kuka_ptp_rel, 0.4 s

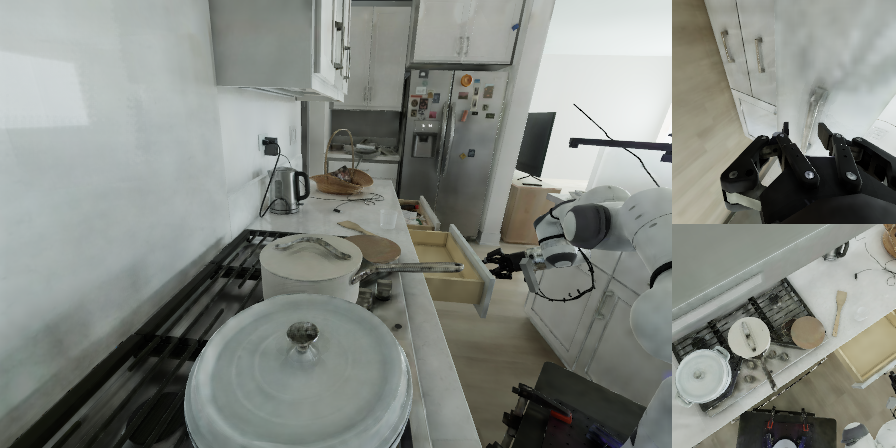R joints -62 68 -9 -63 83 113 -51, 477 -640 -155, 86 18 -47, 41 30 86, 44. Camera 196 586 426, 63 -69 -35, -73 -68 3

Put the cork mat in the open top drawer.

PTP_REL {A1 0.26, A2 -14.11, A3 -1.22, A4 -15.27, A5 -1.38, A6 -1.28, A7 -1.64}
GRIP(43.9)
